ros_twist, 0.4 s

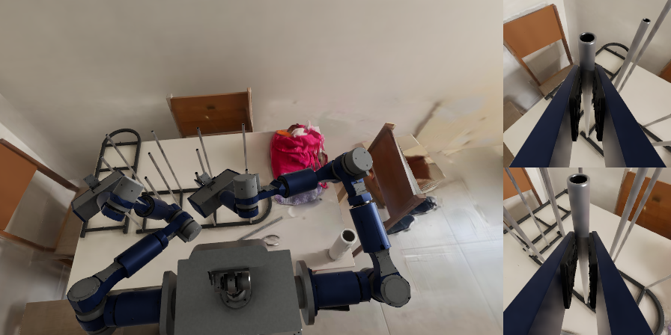R 366 108 405, 65 50 -58, 60 -80 -1, 9. L 369 428 444, 63 53 -57, 65 -76 1, 8. Camera -122 -44 1228, 54 -2 -84, -8 -100 -3

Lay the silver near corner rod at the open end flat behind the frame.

right_twist: {linear: {x: 0.000, y: 0.000, z: 0.000}, angular: {x: 0.00, y: 0.00, z: 0.00}}
right_gripper: {position: 0.000}
left_twist: {linear: {x: 0.027, y: 0.026, z: 0.003}, angular: {x: 0.01, y: -0.06, z: 0.03}}
left_gripper: {position: 0.000}
